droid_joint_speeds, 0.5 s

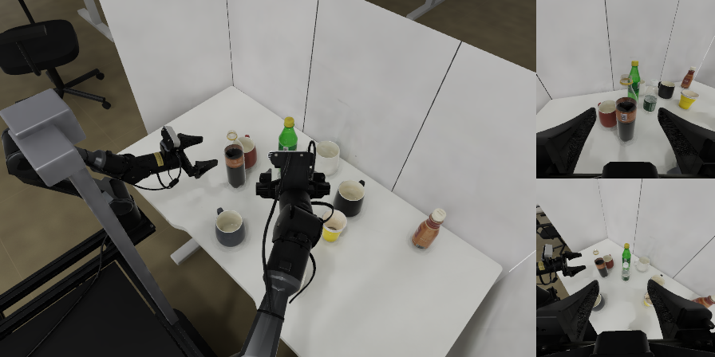R joints 29 66 -70 24 40 -29, 284 -76 397, 57 66 -48, 76 -66 0, 79. L joints -12 54 -3 1 -37 0, 267 252 212, 96 -20 -21, -20 -98 0, 99. Camera -75 -410 1010, 41 46 -79, 75 -66 0

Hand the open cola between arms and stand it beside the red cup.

[0.00, 0.00, 0.00, 0.00, 0.00, 0.00, 0.20, 0.02, -0.02, 0.00, 0.05, 0.02, -0.04, 0.00]
